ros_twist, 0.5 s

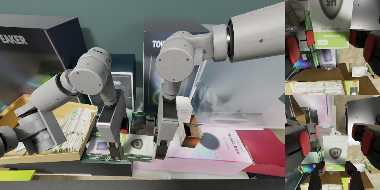R 414 -92 250, 0 0 -100, -99 12 0, 106. L 431 86 206, 0 -5 -100, -99 17 -1, 85. Base. Camera 133 1 803, 74 -2 -67, -1 -100 2

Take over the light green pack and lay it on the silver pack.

right_twist: {linear: {x: -0.006, y: -0.047, z: 0.013}, angular: {x: 0.00, y: 0.00, z: 0.00}}
right_gripper: {position: 0.106}
left_twist: {linear: {x: 0.002, y: 0.037, z: 0.009}, angular: {x: 0.00, y: 0.01, z: 0.00}}
left_gripper: {position: 0.072}
cmd_vel: {linear: {x: 0.000, y: 0.000}, angular: {z: 0.000}}
